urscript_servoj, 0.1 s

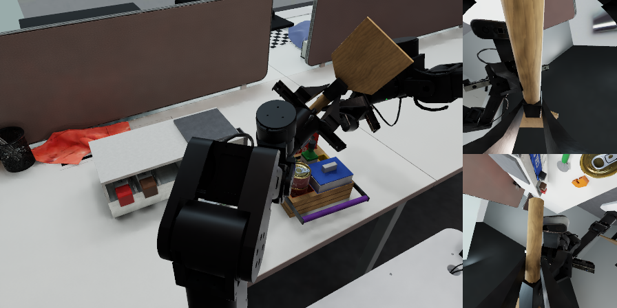R joints 9 80 54 6 -65 132, 320 -87 270, 22 97 -14, -87 13 -47, 23. L joints -44 94 52 59 25 -151, 301 -79 305, 33 -91 23, 76 40 51, 26. Camera -113 349 631, 68 -35 -65, -45 -89 0
servoj([0.1556, 1.3952, 0.9437, 0.1012, -1.1300, 2.2980]) # right
rq_move(189) # right
servoj([-0.7676, 1.6450, 0.8993, 1.0216, 0.4425, -2.6327]) # left
rq_move(180) # left

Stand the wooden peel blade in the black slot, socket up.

servoj([0.1863, 1.3500, 0.8356, 0.3399, -0.9989, 2.4955]) # right
rq_move(255) # right
servoj([-0.8290, 1.6841, 0.8547, 1.1919, 0.2381, -2.6039]) # left
rq_move(255) # left
